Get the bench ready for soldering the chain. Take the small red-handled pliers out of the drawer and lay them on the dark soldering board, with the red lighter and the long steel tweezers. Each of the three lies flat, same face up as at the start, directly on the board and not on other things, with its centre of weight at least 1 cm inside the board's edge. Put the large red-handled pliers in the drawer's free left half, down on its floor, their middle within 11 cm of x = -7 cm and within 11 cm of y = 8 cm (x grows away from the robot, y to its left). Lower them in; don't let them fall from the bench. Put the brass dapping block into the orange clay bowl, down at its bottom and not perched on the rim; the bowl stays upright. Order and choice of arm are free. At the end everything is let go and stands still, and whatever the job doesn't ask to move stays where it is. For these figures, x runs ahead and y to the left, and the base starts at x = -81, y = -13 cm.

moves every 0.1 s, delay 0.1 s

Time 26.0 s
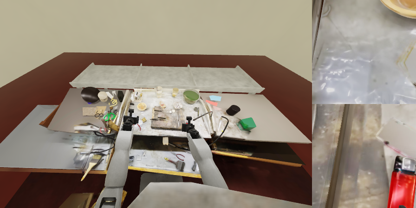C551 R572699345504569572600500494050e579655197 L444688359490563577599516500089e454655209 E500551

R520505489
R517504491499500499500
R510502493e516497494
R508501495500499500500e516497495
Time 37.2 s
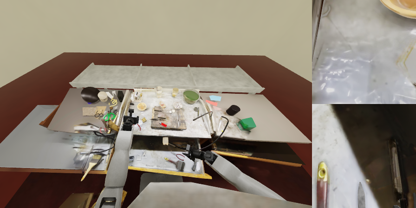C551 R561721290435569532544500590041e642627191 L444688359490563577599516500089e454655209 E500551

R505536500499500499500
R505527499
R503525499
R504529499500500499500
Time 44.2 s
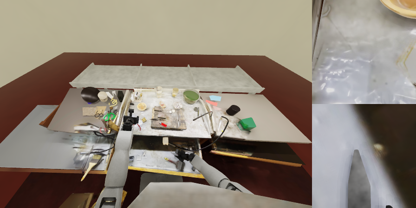C551 R553779294439574529542500591024e601651216 L444688359490563577599516500089e454655209 E500551

R501500499500500500485
R500500499500500500485
R500500499500500500485
R499487494
R498474489
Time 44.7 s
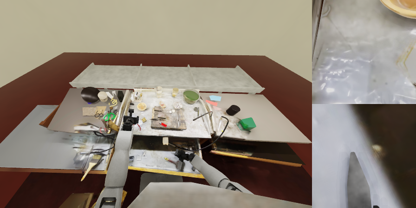C551 R553779294439574529543500591016e602651215 L444688359490563577599516500089e454655209 E500551

R499465486
R504465486
R505478493
R502491498
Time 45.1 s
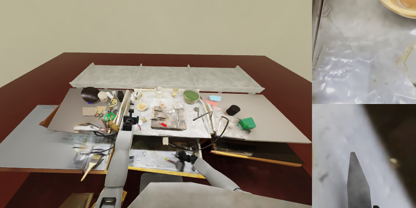C551 R552767289439574528542500591016e612648205 L444688359490563577599516500089e454655209 E500551

R500498503
R497498503
R499498503
R499499503
R499499502
R500499502
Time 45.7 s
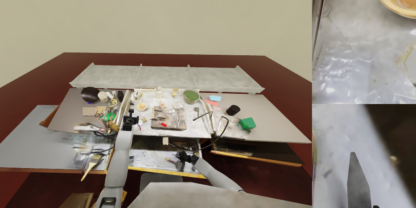C551 R553766289439574528542500591016e614647203 L444688359490563577599516500089e454655209 E500551

hold
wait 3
R499485500
R498471500500501501490
R496452500501501503490
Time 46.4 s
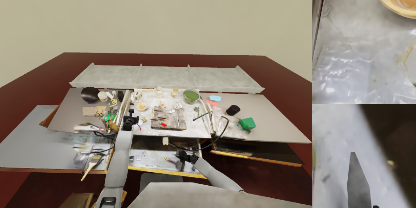C551 R552763290439574529543500590016e615646202 L444688359490563577599516500089e454655209 E500551

R500446496501501502490
R499442493
R498441493501500502490
R496440494501501502490
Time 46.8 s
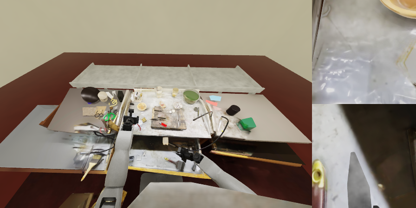C551 R550741291437571531545500589016e626640195 L444688359490563577599516500089e454655209 E500551

R497441495501501502490
R496441494501501502490
R496441495501501502490
R495442501501503502490
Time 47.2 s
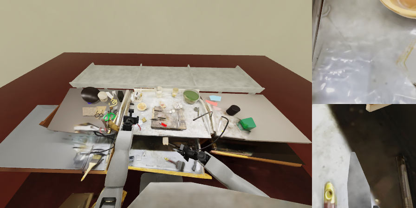C551 R549717291436569534547500588016e636632189 L444688359490563577599516500089e454655209 E500551

R494443507501504502490e508491489
R493460519500508500490e494504495
R490476526499510500490
R487484529499511501490
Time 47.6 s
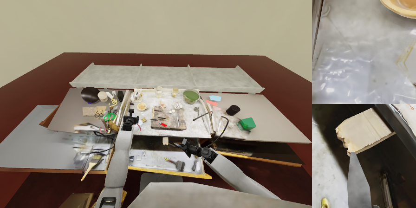C551 R549698297439568541555499584016e638629187 L444688359490563577599516500089e454655209 E500551

R492489521500507501490
R495495525501508500490
R495500531499510499490
R493500539499512500490
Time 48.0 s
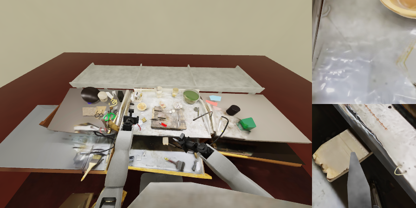C551 R546695306445569547565500576016e631635189 L444688359490563577599516500089e454655209 E500551

R492497529500508501490
R494498529500509500490
R496502531499511499490
R494502538499513499490
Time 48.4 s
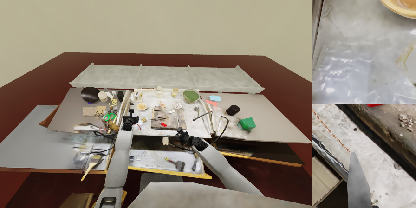C551 R545696318453570554575500566016e621642194 L444688359490563577599516500089e454655209 E500551

R491498528500508501490
R491497528500508501490
R495500532499510500490
R496502538498513499490
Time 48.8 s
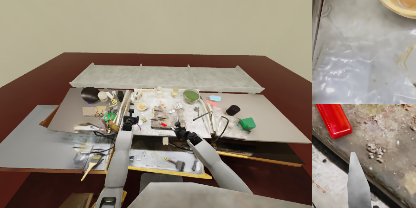C551 R544696330461571559583500555016e610648200 L444688359490563577599516500089e454655209 E500551

R491498528500508501490
R490498527500508501490
R493501531499510500490
R495503538498513500490
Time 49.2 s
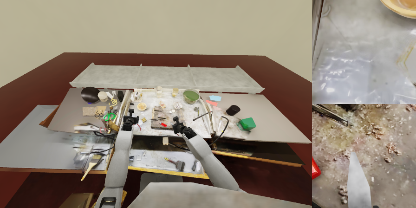C551 R542696342470572563590499543016e598652207 L444688359490563577599516500089e454655209 E500551

R490497528500508501490
R490496528500508501490e476503523
R494500530499510500490e474502526
R495502533498510499490
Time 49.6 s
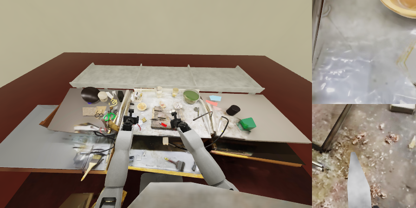C551 R541697354479573566596500530016e585655215 L444688359490563577599516500089e454655209 E500551

R491497525499507501490
R491502518500504501490
R495509513500504500490
R499513510499504499490
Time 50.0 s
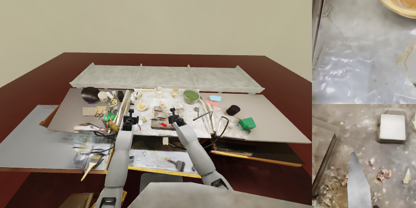C551 R538697364485573566598501520016e576655223 L444688359490563577599516500089e454655209 E500551

R499510508499503500490
R497505509500502500490e498499509
R498504507e502499507
R498504504
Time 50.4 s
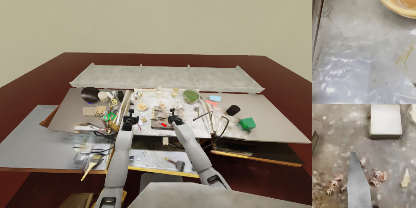C551 R539703366489575565599501516016e574654226 L444688359490563577599516500089e454655209 E500551

R500507501
R500508499
R499507499
R498503500501500500520
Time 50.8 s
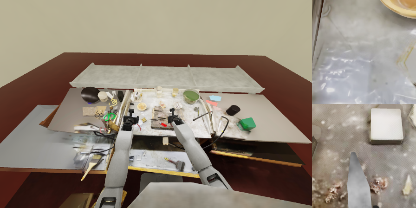C551 R539704367489574566599500515016e574654227 L444688359490563577599516500089e454655209 E500551

R498501500501500500520
R498500499500500500518e505500501
R499501499e505500501
hold
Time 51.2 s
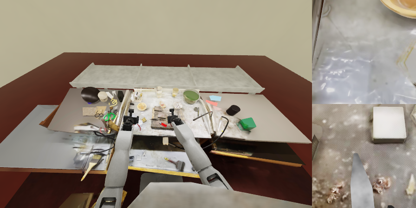C551 R538704367489574566599501515034e574654227 L444688359490563577599516500089e454655209 E500551

hold
hold
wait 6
R501488495 L504501499499504499500
R503475490 L508502498498508499500
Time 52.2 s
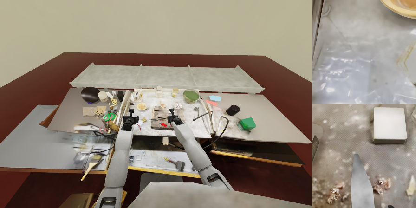C551 R539704367489574566599501515034e575654226 L444688359491563577599516499089e453655209 E500551

R512474482502499500500 L508503497497511499500
R521482476 L506503496497512499500
R529492471501499500500 L506503496497512499500
R531498469501499500500e537498470 L506503497497511499494
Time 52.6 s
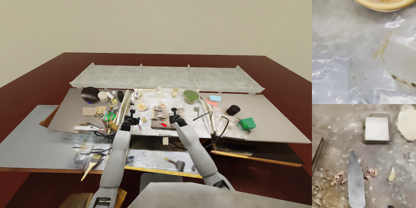C551 R543694361488572568599501517034e581655220 L448689358504566575598513484089e445654209 E500551

R529498469502498500500e539496470 L508503497497511499494
R531496471502498499500 L508503498498511499500
R520498482 L504501499499507499500
R518497482501499500500 L503501499498507500500
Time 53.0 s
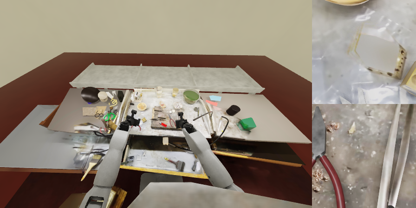C551 R555694350488572569598500518034e594653209 L452691356516568571595510469083e436652209 E500551

R518494479503499501500 L507502498497510499500
R525493472503499501500e535489471 L510503498497512499500
R522501478e530490481 L500501501499507500500
R522501479500499499500 L501500501499507500495
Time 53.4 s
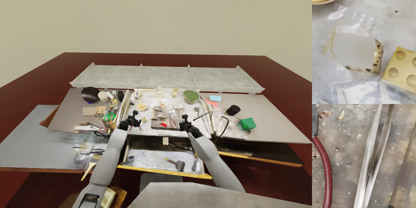C551 R561691343485569571598501520034e602651201 L456692355526571566590507457083e430650211 E500551

R523494480502499500500 L508501498497509499495
R525493473503498501500 L511503497497512499500
R520500479 L502501500499507500500
R519501479 L499500502499505500500
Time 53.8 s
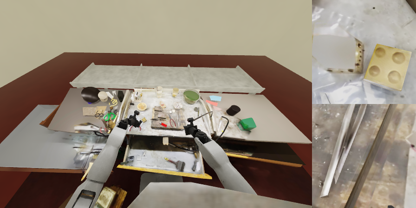C551 R571690335485567572598500521034e612647193 L459693354536572559584504445078e425648214 E500551

R520495478502499501500e525483478 L505501499498507500500
R525494472503498501500e531478472 L508502498497509499500
R522500478 L503500500498506500500
R518500482 L498499502499503500500
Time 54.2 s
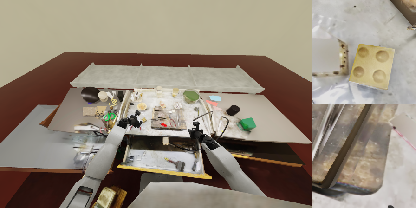C551 R579689327483566573597500522034e620641184 L462694353542574553578501437078e421646217 E500551

R512496484501499501500 L501499501500503500500
R513495483 L503501500499503500500
R515499484501499499500 L503501499499503500500
R509499488
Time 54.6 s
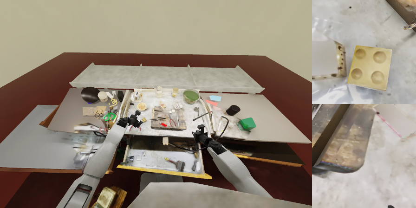C551 R585688321483565574597500523034e625636178 L462694353544574551576501435078e419646219 E500551

R506498491
R506498493
R506498493
R505497493501499501500
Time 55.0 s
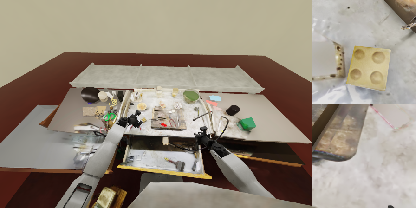C551 R588688318482565574597500523034e628633175 L462694353544574551575501434078e419645219 E500551

R504498493
R505499494
R504498496
R501498497
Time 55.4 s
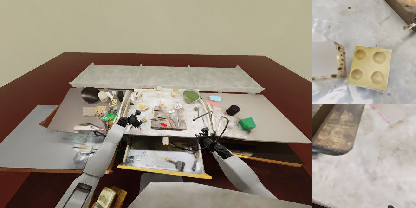C551 R590688316482565574597500524034e629632173 L462694353544574551575501434078e418645219 E500551

R499498499
R499498500
hold
L505509505499503500500
L511517509499506501500
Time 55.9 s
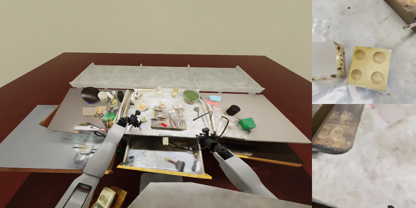C551 R590687316481564574597500524034e630631173 L463695353544574550574501433078e419645220 E500551

L514524515499508502500
L515523520499508502500
L513522519499506501500
L514518516500504500500
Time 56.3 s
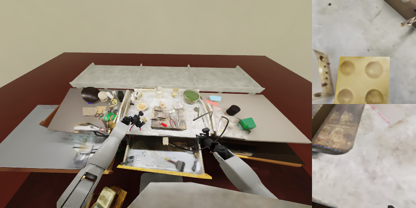C551 R590687316481564574597500524034e630631173 L467705358548577543567500426078e420644229 E500551

L510514510
L507513505
L504507502500500500460
L502504500500500500460
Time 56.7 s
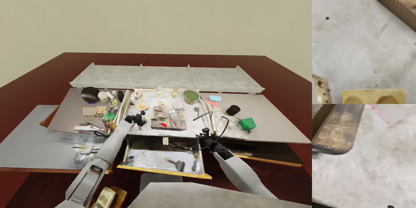C551 R590687316481564574597500524034e630631173 L470710362549576542565500424071e424644234 E500551

L502501499500500500460
L502500500500500500460
L502500500500500500466
L501500499500500500466
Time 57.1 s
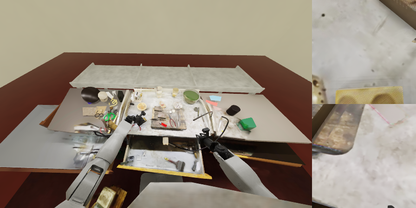C551 R590687316481564574597500524034e630631173 L470710361549576542564500423035e424645234 E500551

L501501499500500500466
L501485500
L501469500
L502457502
L498451506
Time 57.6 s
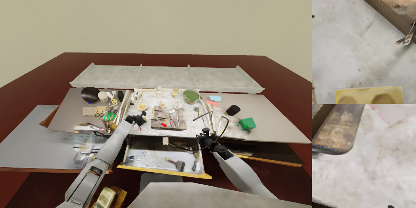C551 R590687316481564574597500524034e630631173 L472706359549578539564499423035e423645233 E500551

L494464509
L496481506
L499494503
L501495502
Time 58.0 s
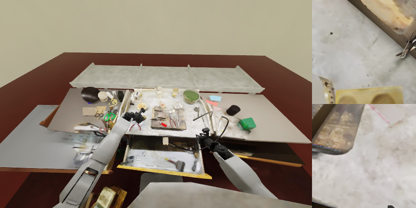C551 R590687316481564574597500524034e630631173 L470697360548578541565501424035e420643233 E500551

L501495502
L501494502
L501494502
L501495502
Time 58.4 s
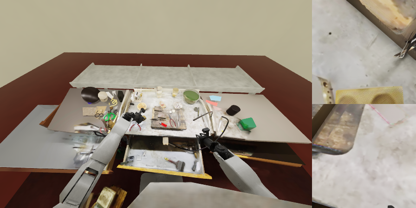C551 R590687316481564574597500524034e630631173 L471697360548577541565500424035e420643233 E500551

L500497502
L499498502
L499498502
L499499501
hold
